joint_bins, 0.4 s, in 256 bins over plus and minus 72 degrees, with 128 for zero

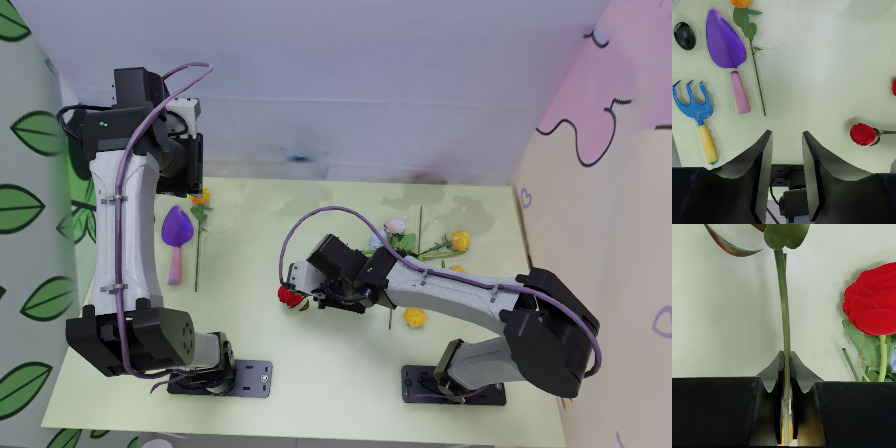R joints 59 77 43 -34 2 -27, 157 -17 52, 24 32 -92, 97 -12 21, 4. L joints 10 79 95 -78 5 9, 268 269 269, 48 0 -88, 0 -100 0, 26. Camera -157 0 870, 52 1 -86, 3 -100 0

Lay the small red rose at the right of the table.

131 125 143 110 129 131 0 128 128 128 128 128 128 76
